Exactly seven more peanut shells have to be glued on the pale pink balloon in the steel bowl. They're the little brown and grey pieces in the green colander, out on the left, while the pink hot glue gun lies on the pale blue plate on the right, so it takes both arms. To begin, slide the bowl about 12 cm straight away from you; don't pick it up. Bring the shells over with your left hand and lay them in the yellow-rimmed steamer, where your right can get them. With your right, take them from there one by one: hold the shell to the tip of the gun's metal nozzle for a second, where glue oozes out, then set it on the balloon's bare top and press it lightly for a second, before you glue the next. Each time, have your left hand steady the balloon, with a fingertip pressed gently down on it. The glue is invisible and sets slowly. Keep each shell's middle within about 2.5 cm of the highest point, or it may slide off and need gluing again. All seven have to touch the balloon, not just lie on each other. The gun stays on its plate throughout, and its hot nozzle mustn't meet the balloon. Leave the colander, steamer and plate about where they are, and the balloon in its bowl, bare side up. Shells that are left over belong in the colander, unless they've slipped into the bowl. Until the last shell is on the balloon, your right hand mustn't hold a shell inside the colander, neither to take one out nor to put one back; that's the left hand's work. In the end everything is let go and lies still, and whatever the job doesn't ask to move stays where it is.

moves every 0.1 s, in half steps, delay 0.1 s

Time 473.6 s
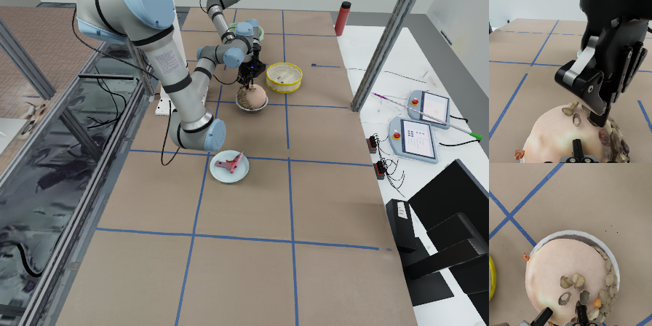C554 R507709523504599513429512430000 L514710531501562421400500499000

R498390521499532504531 L498422579
R502398522499530502531 L502432581
R503420519499524502531 L502450565
R504450512500514500516 L503468542
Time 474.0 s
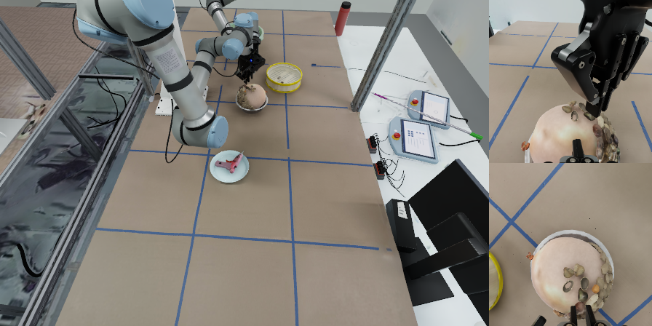C554 R507700525504599511423511437023 L514704537501562421400500499000

R504470506500508500500 L502482522
R503482503 L502490512
R503488503 L502494505
R504490501 L503496503
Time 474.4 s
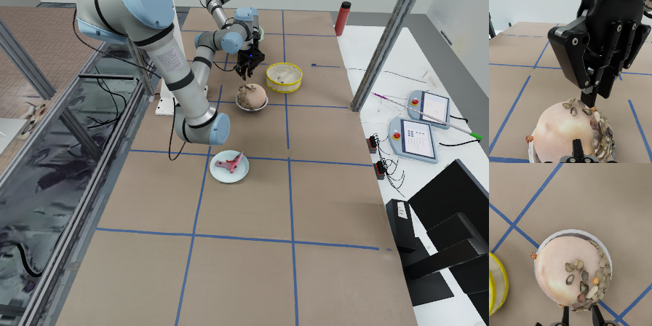C554 R507696526504599511420510440031 L514701541501562421400500499000

R502494501
hold
hold
hold
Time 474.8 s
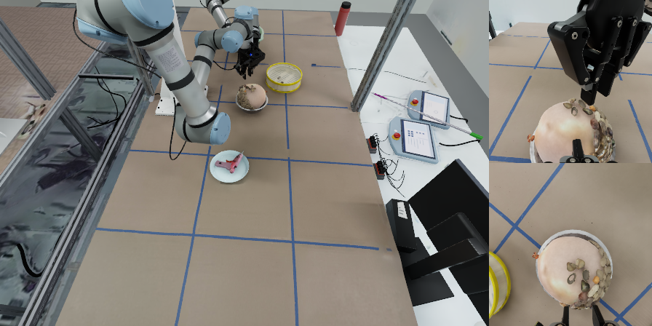C554 R507695526505599511420510441031 L514700541501562421400500499000

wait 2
L514492523
L547466588
L580430672
L598396746
L579408712
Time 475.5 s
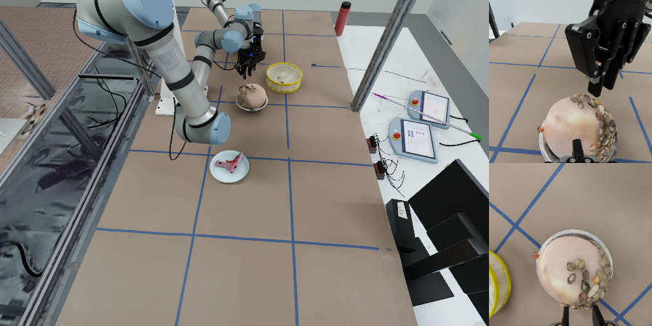C554 R507695526505599511420511441031 L521696554501562421400500499000

L565402724
L542418685
L527440636
L514460588
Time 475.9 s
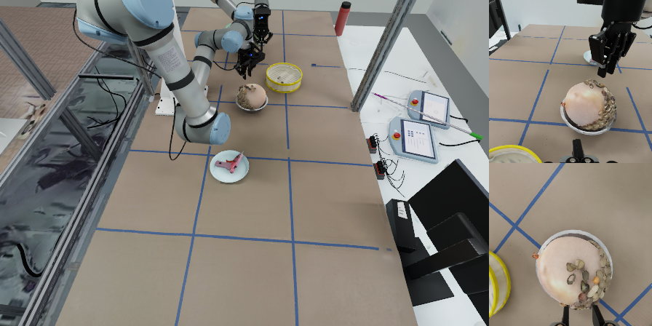C554 R507695526505599511420511441031 L528685579501562421400500499000

L506478550
L501488524
L500494511
L500496506
